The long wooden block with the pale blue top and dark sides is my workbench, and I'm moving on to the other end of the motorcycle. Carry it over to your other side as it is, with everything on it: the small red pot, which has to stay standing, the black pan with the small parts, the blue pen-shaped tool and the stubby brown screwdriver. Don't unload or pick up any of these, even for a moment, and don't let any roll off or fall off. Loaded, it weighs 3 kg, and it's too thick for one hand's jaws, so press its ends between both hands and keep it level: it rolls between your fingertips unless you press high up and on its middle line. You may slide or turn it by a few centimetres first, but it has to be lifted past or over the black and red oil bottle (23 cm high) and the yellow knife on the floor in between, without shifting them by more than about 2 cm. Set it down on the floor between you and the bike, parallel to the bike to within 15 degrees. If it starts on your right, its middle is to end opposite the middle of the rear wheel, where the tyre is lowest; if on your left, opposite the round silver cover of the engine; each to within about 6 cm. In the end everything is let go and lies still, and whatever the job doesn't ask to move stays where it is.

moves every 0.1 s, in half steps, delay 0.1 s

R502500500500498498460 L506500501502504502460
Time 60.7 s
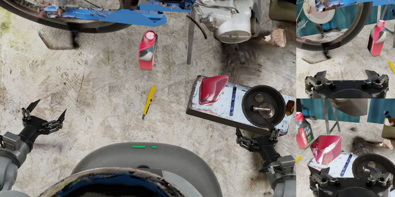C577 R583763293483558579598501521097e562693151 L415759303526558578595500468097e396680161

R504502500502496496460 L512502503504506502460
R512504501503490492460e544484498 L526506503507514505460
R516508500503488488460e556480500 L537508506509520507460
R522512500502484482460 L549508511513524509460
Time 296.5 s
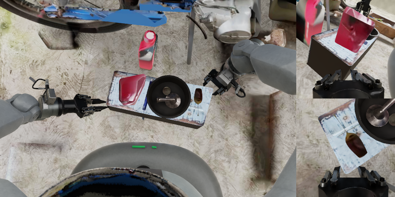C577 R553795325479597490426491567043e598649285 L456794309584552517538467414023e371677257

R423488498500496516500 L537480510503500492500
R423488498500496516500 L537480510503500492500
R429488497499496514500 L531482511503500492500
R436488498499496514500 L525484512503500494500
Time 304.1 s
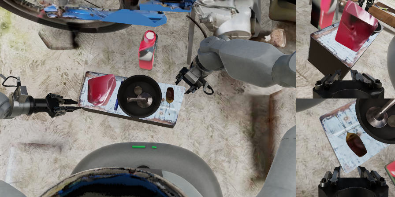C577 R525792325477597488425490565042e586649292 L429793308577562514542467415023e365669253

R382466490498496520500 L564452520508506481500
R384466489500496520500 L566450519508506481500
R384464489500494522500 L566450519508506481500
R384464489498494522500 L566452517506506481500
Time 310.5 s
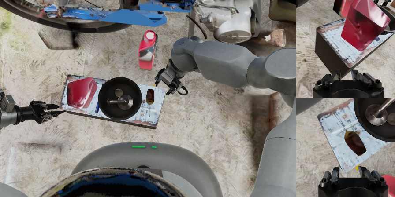C577 R507796325479597488424492564047e577659294 L412798305565572525561471426026e361663247

R475496492499500506500 L519492506502502496500
R471494491499498506500 L525490506503502494500
R469494489499498506500 L527490505503502494500
R469494489499498506500 L527490505
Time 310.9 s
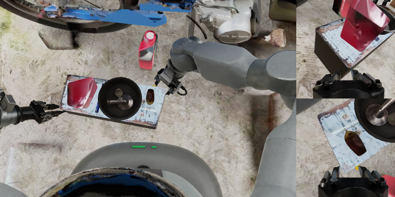C577 R507796325480597488424492564047e578661293 L412798305565572525561471426026e361663247

R469494491499498506500 L527490507
R469494491499498506500 L525490508
R469494489499498506500 L525490506
R469494489499498506500 L527490505
R469494491499498506500 L527490507
R469494491499498506500 L525490508
R469494489499498506500 L525490506
R469494489499498506500 L527490505
R469494491499498506500 L525490508
R469494491499498506500 L525490508
R469494489499498506500 L527490505
R469494489499498506500 L525490506
R448486483499496510491 L549484509503504492492
R425478477497494514491 L573478511505506487492
R417472478498494516492 L582472514505506485492
R399464478498494520495 L588466517506506481490
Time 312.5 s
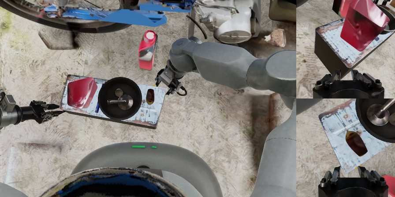C577 R508796325481597488423493564042e578661293 L412798305564572525561472426026e361663247

R404460482498494520500 L590460519506506481490
R400454482498494520500 L593452521506506481490
R402450482498494520500 L593448521506506481490
R402448482498494520506e498500500 L592444519508508479490
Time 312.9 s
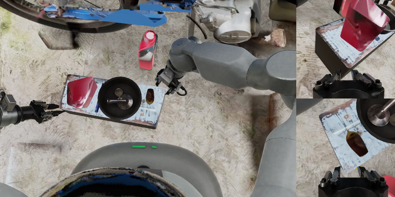C577 R507795324481597488423493564041e578660293 L412798305564573525562472426025e360663247

R404450484498496520500e498504500 L593444521508508479490
R404456484498496520500 L591444521508508479490
R404460482498496520500 L591446521506510479490
R400462482498494520500 L589448521506510481490
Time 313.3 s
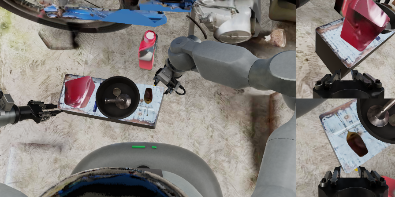C577 R506793324480597488423492564042e579660293 L411797305563574525562472427025e360661246

R398462482498494520500 L584450520506510481490
R394464481498494518500 L580452518506508481490
R392464481498494518500 L580454518506508479490
R392464481498494520500 L578454520506510479490
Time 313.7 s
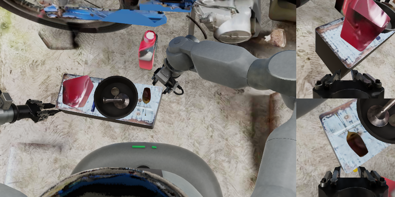C577 R504792324480597488424492564042e578661293 L409796305562575524562472427025e359660246

R394466481498494520500 L581454522506510481490
R392464483498496520500 L577454524506510481490
R390464483498496520500e478516502 L577454524506508481504
R390464483498494520500e480518502 L577456524506508481500
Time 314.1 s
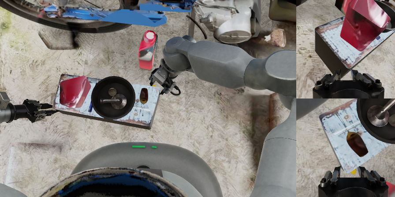C577 R501793324480597488424492564042e577661293 L406796305561576522562472427025e359659246

R390462483498494520500 L577456524508508481490
R390460485500494518500 L577456524508508479490
R388462483500494518500 L575458525506510481504
R388462483498494520500 L575458525506510481500
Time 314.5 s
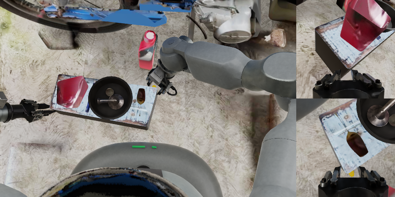C577 R499793324480597488424492564042e576663293 L403795305560577521562472427025e359658246

R390462481498494520500 L577458524506510479490
R389462479498494520500 L577458522506508479490
R390462481498494520500e478518502 L577458524508508481504
R390462481498494520500e478518500 L577458524508508481500
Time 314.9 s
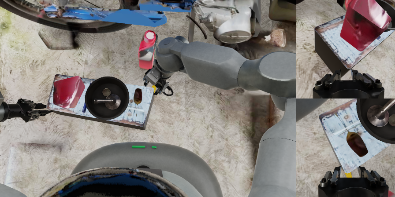C577 R496793323480597488424492564042e574664294 L401795304559578520562472427025e359658246

R388460481498494520500 L577460524506508481500
R390460481498494518500 L577460526506508481500
R388460481500494518500 L575460525506510481500
R387460477498494520500 L575460525506510479500
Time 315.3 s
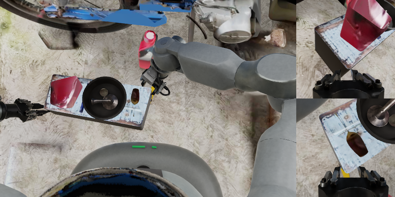C577 R493793323480597488424492564042e573666293 L398795304558579520562472427025e358658246

R389462475498494520500e478516500 L575462523506510479500
R389462477498494520500e478518500 L575464523506508481500
R392460481498494520500 L577462526508508481500
R392458481498494520500 L577462526508508481500
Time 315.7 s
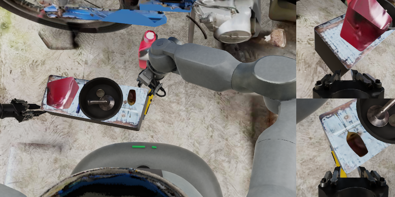C577 R490793322479597487424492565042e572668293 L395795304558580518562472426025e358657246

R389458479498494520500 L575462525506508481500
R389460477498494518500 L575462525506510481500
R387460477498494518500 L573464525506510481500
R389460477498494520500e474518501 L573464523506508481500
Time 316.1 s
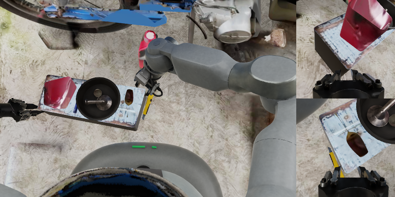C577 R487793322479597487424492565042e570669293 L392795304557580517562472426025e358657246

R389460475498494520500e478520498 L575466523506508481500
R389458477498494520500 L575466525506508479500
R391458479498494520500 L577466526506508479500
R392458481500494520500 L575466529506508481500
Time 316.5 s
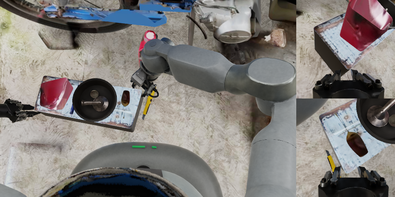C577 R484793321479597487424492565042e569671292 L389795303556581516562472426025e358657246

R393460479500494520500 L577466528506508481500
R391460479498494520500 L577466526506508481500
R389460477498494520500 L573468525506508481500
R387460475498494520500e472520497 L573468525506508481500
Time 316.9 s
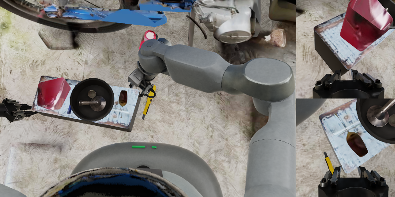C577 R482793321479597487424492565042e567672292 L387795303555582516562472427025e358657246

R387460475498494520500e472522497 L573470525506510483500
R387460475498494520500 L573470525506510483500
R389458477500492520500 L575468525506508481500
R389458477500492520500 L575468525506508481500
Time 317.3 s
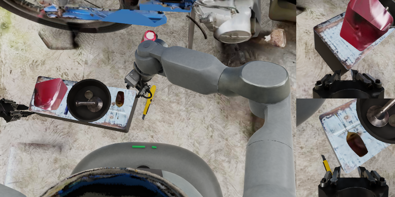C577 R479793321478597487425492565042e566675292 L384795302554583515562473426025e358657246

R387458477498494520500 L573470525506508481500
R387460475498494520500 L573470527504508481500
R387460475498494520500e470518497 L573472527504508481500
R389458475500494520500e473518495 L575472527506508481500
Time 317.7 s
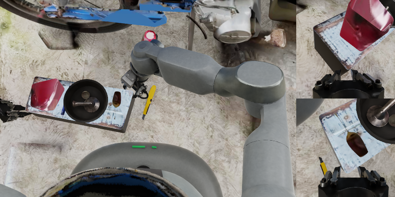C577 R476794320478597487424491565042e563676292 L380795302553584514562473426025e358656246

R391458475500494520500 L575474527506508481500
R391456475498492520500 L577474526506508481500
R389456475498492520500 L575474527506508483500
R391458477498492520500 L575474527506508483500
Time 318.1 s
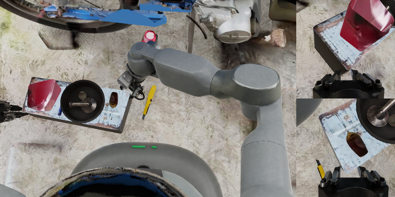C577 R473794320478597487424491565042e562678291 L378795301551585513562473427025e358656246

R389458475500492522500 L575474527506508481500
R387456475500492522500e470516497 L573476527506508481500
R387456475500492520500e467516495 L571476527506508481500
R387454473498494520500 L573476529506508483500
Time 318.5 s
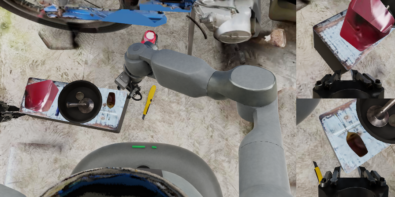C577 R470795320477596488424490564042e560679290 L375795301550586512563473427025e358656246

R389456475498494520500 L575476529506508483500
R389456477500492520500 L575476529506506481500
R387454477500492520500 L573476529506506481500
R385454475500492520500 L573478527506506481500
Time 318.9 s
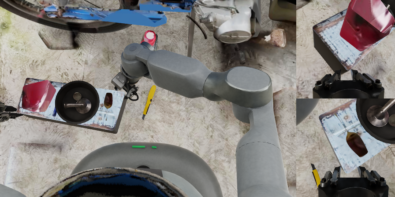C577 R467795320477597488424490564042e558681290 L372795300549586511563474427024e358656246

R387456473500492520500 L573480527506506481500
R387456473500492518500 L575480527506506481500
R391458473498492518500e463516494 L577484526506506481500
R393460473498492518500e465518491 L579486528506506479500
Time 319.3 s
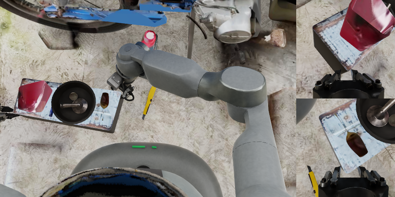C577 R464795320477597488424490564042e555681290 L369795300548587511564475427025e358656246

R397462470498492520500 L583486528506508479500
R397460474500492520500 L585486530506506479500
R401460476500492520500 L590486531508506479500
R403462474498492520500 L590486531508506479500
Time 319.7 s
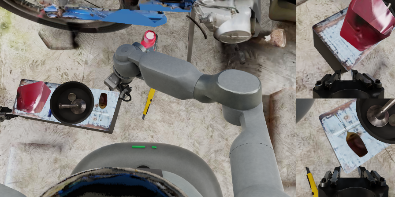C577 R463796320478597488423490564042e553683289 L368796299547588511564474427025e359657247

R421470478498494518500 L579488526506506481500
R436476482500496516500 L569490523504504483500
R440478484499496514500 L564490520504504483500
R450478487499496512500 L558490518505504485500
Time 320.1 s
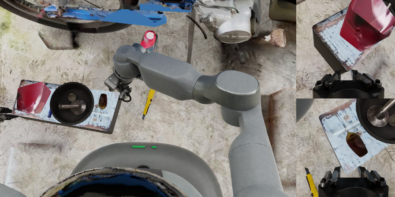C577 R462798319478597488424490564042e552684288 L367797299547588510564474427024e359658247

R459480490499496510500 L552490517505504487500
R463482492499496510500e497510494 L546490516505504489500
R467484493501496508500e499512492 L542492514503502490500
R471484493499498508500 L537492512503502490500
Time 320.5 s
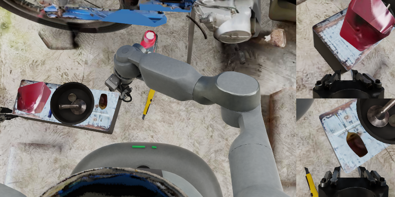C577 R462798319477597488423490563042e552685288 L367797299548587511564474427024e359659247

R477486492499498506500 L533492511503502492500
R481488494 L529494509503502494500
R485490495498500504500 L525494508501502494500
R485490495 L527494507501502494500
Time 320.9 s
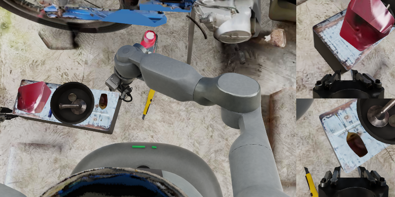C577 R463798320477597488423489563042e553686287 L367797299548587511564474427024e359659247

R483490496 L527494507501502494500
R483490494 L527494507501502494500
R483490494 L527494507501502494500
R483490496 L527494507501502494500
R483490496 L527494507501502494500
R483490496 L527494507501502494500
R483490494 L527494507501502494500
R483490494 L527494507501502494500
R483490496 L527494507501502494500
R483490496 L527494507501502494500
R483490496 L527494507501502494500
R483490494 L527494507501502494500
R494490499500500502519 L508496501502500496519
R504492504500500500519 L491496495500500500519
R515478511500500500514 L477482492500500500514
R530466519 L465468487
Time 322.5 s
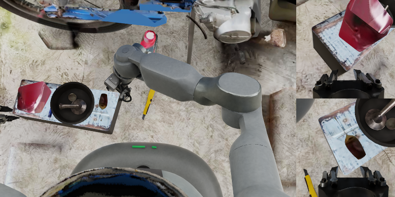C577 R461796319476596488423489563057e554685288 L367796299549587511563474427040e359658247

R542442522 L453446491
R550426519 L453430495
R562416518 L454422503
R572414515 L457422508
